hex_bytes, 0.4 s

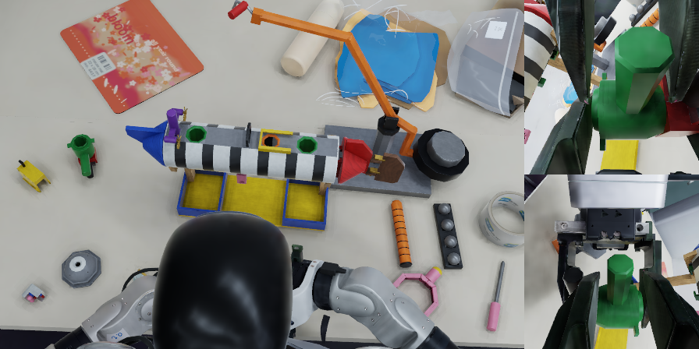R -17 767 280, -89 34 30, -11 -81 58, 28. L -7 797 311, 87 19 45, 12 81 -58, 56. Camera 893, 0 87 50, 100 0 0

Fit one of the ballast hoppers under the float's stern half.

8018008058097F87FFD57800800800800800800654
